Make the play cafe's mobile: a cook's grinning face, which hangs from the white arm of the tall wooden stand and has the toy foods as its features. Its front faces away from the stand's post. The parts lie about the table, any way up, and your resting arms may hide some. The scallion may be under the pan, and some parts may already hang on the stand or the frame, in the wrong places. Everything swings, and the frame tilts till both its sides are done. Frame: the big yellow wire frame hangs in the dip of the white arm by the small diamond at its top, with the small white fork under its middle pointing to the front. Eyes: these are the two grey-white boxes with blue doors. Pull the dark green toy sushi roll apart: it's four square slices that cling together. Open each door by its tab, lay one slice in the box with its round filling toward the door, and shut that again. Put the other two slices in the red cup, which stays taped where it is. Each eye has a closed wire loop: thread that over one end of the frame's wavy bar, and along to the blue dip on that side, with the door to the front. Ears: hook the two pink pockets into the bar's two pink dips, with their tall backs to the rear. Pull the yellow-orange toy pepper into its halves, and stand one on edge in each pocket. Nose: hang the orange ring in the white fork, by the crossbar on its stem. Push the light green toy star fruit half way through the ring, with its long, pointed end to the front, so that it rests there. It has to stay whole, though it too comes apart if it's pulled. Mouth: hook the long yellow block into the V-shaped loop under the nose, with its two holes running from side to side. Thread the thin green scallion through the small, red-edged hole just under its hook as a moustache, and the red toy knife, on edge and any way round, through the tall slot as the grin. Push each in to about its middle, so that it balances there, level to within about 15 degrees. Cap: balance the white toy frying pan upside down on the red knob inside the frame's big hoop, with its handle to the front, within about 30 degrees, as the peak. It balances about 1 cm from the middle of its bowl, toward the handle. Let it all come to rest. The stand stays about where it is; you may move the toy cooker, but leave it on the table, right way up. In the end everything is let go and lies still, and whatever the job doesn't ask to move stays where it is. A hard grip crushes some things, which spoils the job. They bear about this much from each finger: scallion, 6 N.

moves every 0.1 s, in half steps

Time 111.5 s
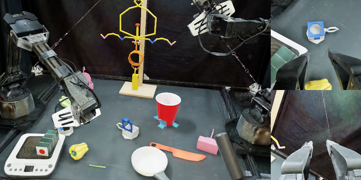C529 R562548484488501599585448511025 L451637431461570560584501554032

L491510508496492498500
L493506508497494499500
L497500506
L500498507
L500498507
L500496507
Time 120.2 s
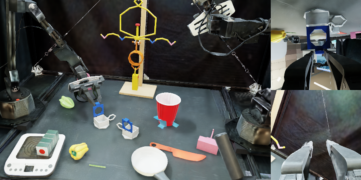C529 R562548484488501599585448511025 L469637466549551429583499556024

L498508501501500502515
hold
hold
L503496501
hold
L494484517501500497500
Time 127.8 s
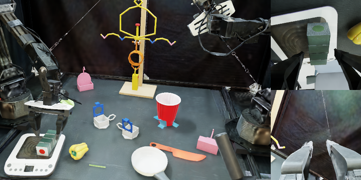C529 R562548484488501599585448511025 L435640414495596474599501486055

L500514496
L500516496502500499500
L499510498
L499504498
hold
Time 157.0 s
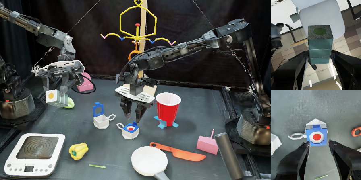C529 R505643447503600501582498442034 L444601417502547412594469486036

R492458498
R489466497501500506500
R486468499501500509500
R486470499501500509500
R486470499501500509500
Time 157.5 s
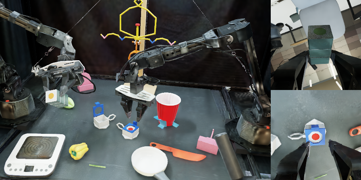C529 R506642448504600501582498442034 L444601417502547412594469486036

R486472499500500507500
R487476498
R493486500
R497492499
hold
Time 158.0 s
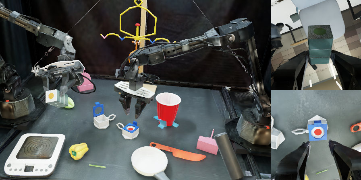C529 R504639448501600501582500442034 L444601417502547412594469486036

hold
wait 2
R508498493493506504500 L519506501507502492490
R518498487487514505500 L536512502512504484490
R528494484480524509505 L555518503518508471490
R534492483474530511505 L564520502521510465490
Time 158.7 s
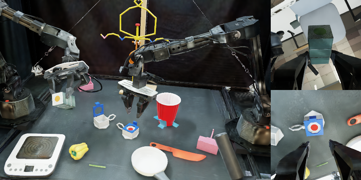C529 R506636445495600493577500436036 L450603417505553415590461481036

R535488480470532513507 L568522502524510461490
R535488480470534513500 L569522504524510461490
R534490475470534513506 L569524504524510461490
R534490475470534513500 L569522504525512460490
R534490478470536513506 L569520504525512460490
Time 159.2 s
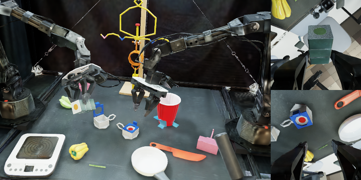C529 R512630440478594475560493420046 L464609418515564424575443466036

R534492478470536513500 L571518503525512460490
R535494480469536511505 L574518503525512460490
R534494478469536511500 L572518504525512460490
R532494479469534511505 L573516502524512458490
R533494481469534511500 L572516504524510458490
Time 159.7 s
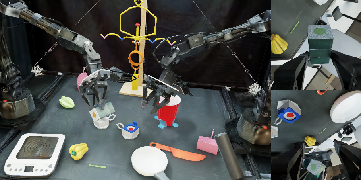C529 R517624436458583464541482410053 L479616419528570435554432450036

R533496481469534511506 L574512503524510458490
R532496484469536511500 L573512502527512459490
R532494479471536510505 L573510502524512458490
R534494475471534510500 L574508501524512458490
R537496476468532509500 L574508503524510458490
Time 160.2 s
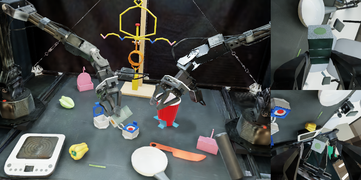C529 R523617432438569462522468408060 L493621419542571444529431434036

R536496479468532509500 L573506502524510458490
R526506485479522503500 L549500501516506472490
R525512488479520500500 L544498500515506475490
R526514489479520500500 L545496502515506475490
R528514488479520500500 L545496502516506472490
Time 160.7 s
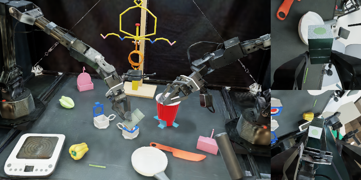C529 R527612430425556464510456411060 L503625420553569450513436425036

R520520491486514496500 L533492502511504480490
R517524493487512494500 L528490500509504483490
R515526494487510494500 L525488499509504483490
R517528493485510495500 L526490501509504483490
R515528494488510495500 L526490501509504483490
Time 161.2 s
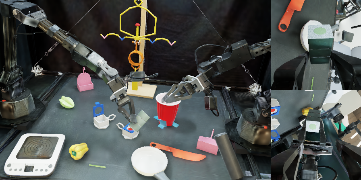C529 R530611429420550467505450413060 L507627420558567453506440421036

R515528494487510494500 L523488500508504486490
R506528494487512494500 L522486501510504485490
R496528498488512495500 L523486503511504482490
R498532497490510494500 L519484501510504485490
R503534498492506491500 L513484502506502490490
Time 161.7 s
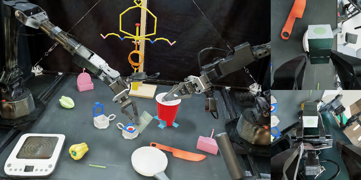C529 R529609429416545470501446416060 L510628421561566456500444417036

R505538497493502488500 L509482499503502494490
R507538496496500489500 L508482498503502494490
R505538497496500489500 L508482498503502494490
R505536497496502489500 L507482500501500495490
R505528497497502490500 L504484500
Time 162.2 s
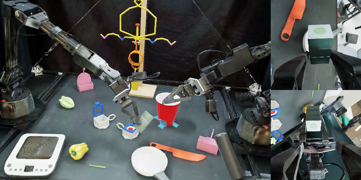C529 R530612429417547470499445417060 L511627421562565456499444417036

R503518498 L504488500
R502510499 L503488501
R502504499 L502490499
L500492500
L500492500
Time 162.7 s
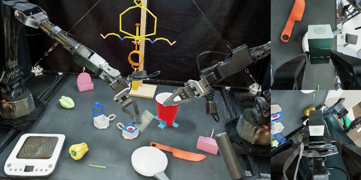C529 R530614429418549470498444417060 L511626421562565456499445417036

L500496500
hold
hold
hold
R477502497501498497500
R456506496500496496500
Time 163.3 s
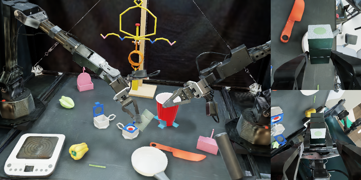C529 R529616428420551469497444417060 L511626421562565456499445417036

R458498495
R458496495500498500500
R457496493
R462494494500500500500
R467494496
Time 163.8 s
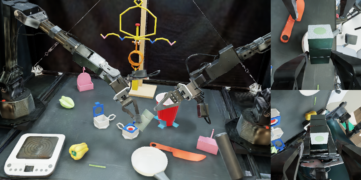C529 R522618427422553468495444418060 L511626421562565456499445417036

R470496496
R472498495
R475494493
R479494496
R480494498
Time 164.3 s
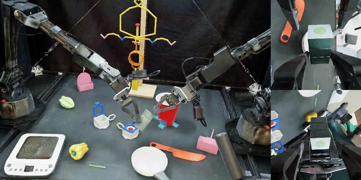C529 R519621426422554468495444418060 L511626421562565456499445417036

R482498497
R485496497499500503500
R486490496
R488486500
R488484500
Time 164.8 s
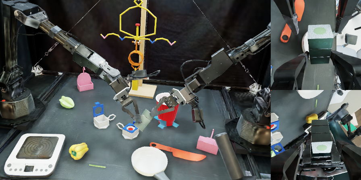C529 R518622425422554468495443418060 L511626421562565456499445417036

R488484500
R488486500
R493490500
R496492500
R497494499
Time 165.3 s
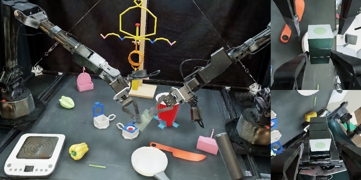C529 R517621425422553468495443418060 L511626421562565456499445417036

hold
hold
hold
hold
R500500500501498502460
R500500500500500500460
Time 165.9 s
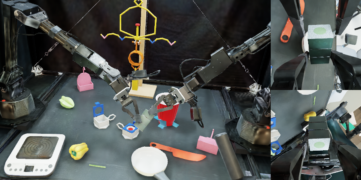C529 R517620425421553467496444418042 L511626421562565456499444417036

R501500502500500500460
R501500502500500500465
R501502502500502500465
R499500503500502500465
hold
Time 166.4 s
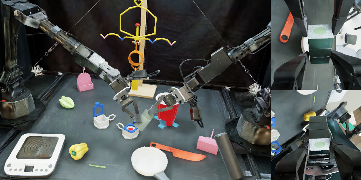C529 R517620425421552467497444418036 L511626420562564456499444417036

hold
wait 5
R507496508
R514494513
R518484519
R521476520
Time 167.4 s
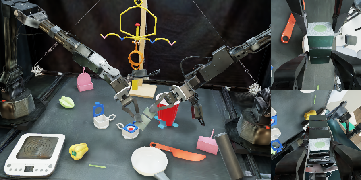C529 R518618427421552468496443418036 L512625421563564456499444417036

R524476514 L498502497
R525482507 L498502497
R519492501
R511500498
R509506499
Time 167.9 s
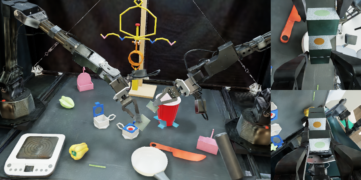C529 R520614428421552468496443418036 L511625421563564456499444417036

R508506498
R508506498
R506506499
R506506499
R503504501
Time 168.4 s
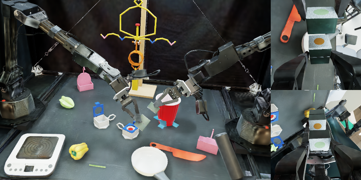C529 R521615428421553468496443418036 L511625421563564456499444417036

hold
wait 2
L478488485502508496490
L455474471505514493490
L458472471503514494490
L453466467502516492490
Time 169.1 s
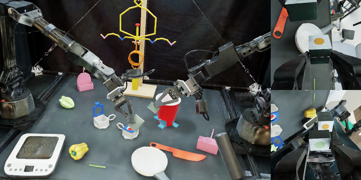C529 R521615428421553468496443418036 L506623416561564453492446416036

L448466466504516491490
L439458459503518489490
L456470468502514492490
R488504503503504498490 L458470471502514492490
R474508503507510496490 L450468469504514491490
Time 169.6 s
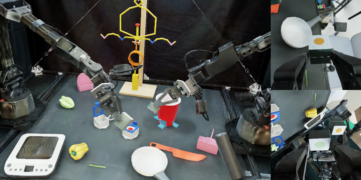C529 R521616429421554470494444417036 L496616409559561447480448417036

R463510503507512496490 L440460461505518488490
R455510503510516497490 L435462452505520488490
R453514507511520496490 L437460456503518489490
R452514509515522494490 L437462460503518489490
R455518510515522494490 L437462460503518489490
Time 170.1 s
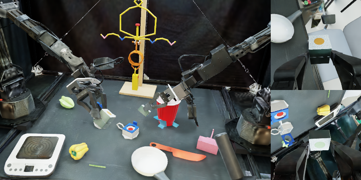C529 R513621432421560486479452415036 L482607399556557440464452420036

R459518510517522493490 L438462457503518489490
R464520509515522494490 L439464459501518490490
R459522510515526489490 L441462458500518488490
R456526512515528487490 L444458459500516488490
R465518507510522490490 L460470470501512490490
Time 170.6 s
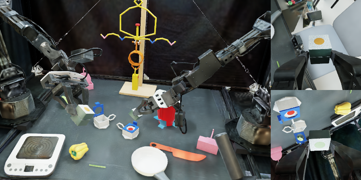C529 R507628436427567508459465416036 L469599390552553433450455426036

R457516509507524489490 L467484475500510493490
R445518516510528485490 L472488479501508495490
R432520523505532481490 L480496486
R428518528501532478490 L492498493
R443508521498524485490
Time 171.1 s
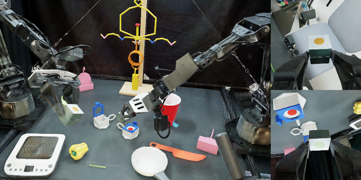C529 R496634441441576526438477425036 L464596386550552431445457428036

R439502526495522484490
R430498531494522482490 L504502502
R437494527495520484490
R439490535493518481490
R435484543491516477490
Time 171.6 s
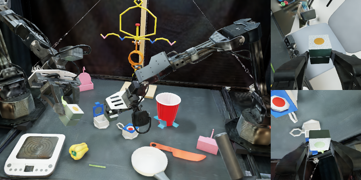C529 R484636447458586530425486435036 L464596386550552431445457428036

R445482541493514481490
R453482543492512482490
R460480539489508481490
R465480534490506483490
R473484534489504485490
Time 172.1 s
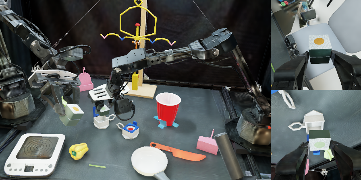C529 R476637456477594526419496442036 L464596386550552431445457428036

R479488528491502489490
R483490522492500491490
R485488518494500494490
R488488511
R491490508498500501490
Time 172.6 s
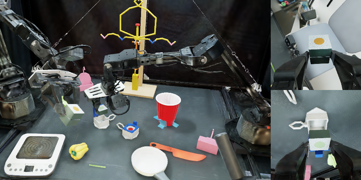C529 R475640460485596521418500443036 L464596386550552431445457428036

R492490507498498501490
R492490507
R493488508
R492484507
R493482504
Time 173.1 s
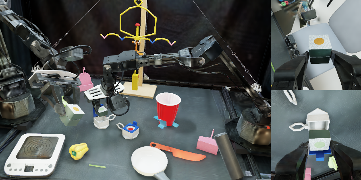C529 R475642461486597520418500443036 L464596386550552431445457428036

R494482501
R494482501
R494482501
R494482501
R494482501
R497486502
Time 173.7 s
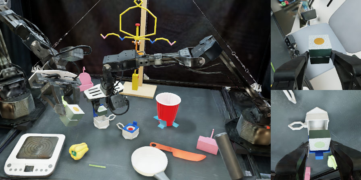C529 R474641461485597520418500443036 L464597386550552431445457428036

R498488501
R498490501
R498490501
R498490501
R500492500
R500492500
R500496500
hold
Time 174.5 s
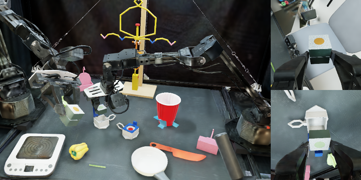C529 R474640461484597521418499443036 L464597386550552431445457428036

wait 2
R503512501501500497490
R504522502
R505528501
R508534502501500495490
R508532502500500493490
R505534501
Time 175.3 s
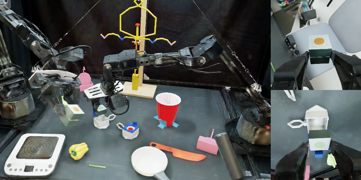C529 R474641462484596521419499442036 L464597386550552431445457428036

R503540501500502496490
R503546501
R503544501
R507542500
R509538499499502494490
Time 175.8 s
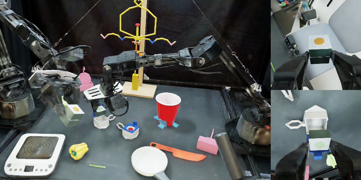C529 R473642462483596522419498442036 L464597386550552431445457428036

R507536500
R507534500
R507528500
R506518499
R502508499
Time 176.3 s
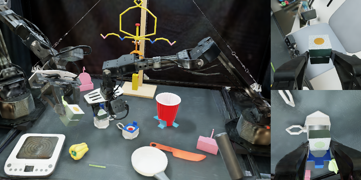C529 R474646462485597521418500443036 L464597386550552431445457428036

R500504500
hold
hold
hold
R497502499501502502490
R496508500501506502490
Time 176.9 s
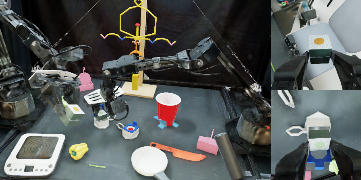C529 R474647462486597521417500444036 L464597386550552431445457428036

R497514499500506500490
R499516498500506500490
R497512499500506500490
R497506502
R496500498
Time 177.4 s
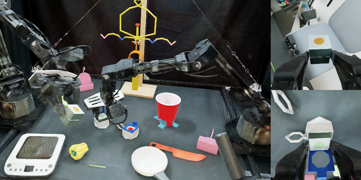C529 R475651462488597522415501447036 L464597386550552431445457428036

R496496500
R495496499
R495496499
R495494499
R496494498
R497496499
R497496499
R497496499
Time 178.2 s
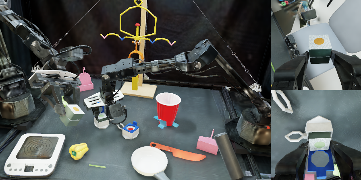C529 R474651462487597522415501447036 L464597386550552431445457428036

hold
hold
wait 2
R500500500500500500515
R500500500500500500515
R501500497500500500513
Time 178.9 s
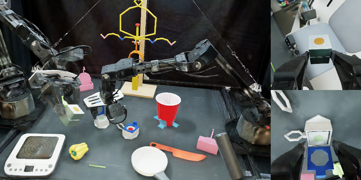C529 R474650462487597522415501447048 L464597386550552431445457428036

hold
hold
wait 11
R499472498
R498444497498500501500
R496422498
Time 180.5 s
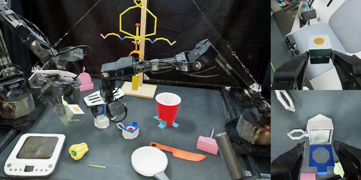C529 R475648462489597522414502448049 L464597386550552431445457428036

R492408498499498505500
R492408509499498503495
R490412519500498500495
R481436527501498502485
R478470534502500503488
